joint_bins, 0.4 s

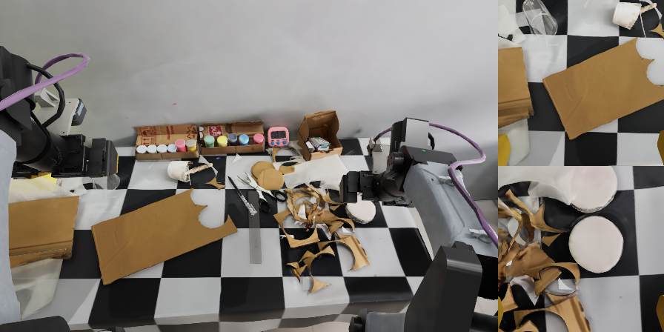R joints -17 74 56 -46 -5 -8, 295 -302 138, 44 -4 -90, -12 -99 -2, 93. L joints 12 77 97 -83 6 12, 274 273 303, 47 -1 -88, -2 -100 0, 93. Camera -110 2 723, 66 -5 -75, -7 -100 0

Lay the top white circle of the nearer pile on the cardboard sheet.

126 140 109 159 128 130 255 128 128 128 128 128 128 255
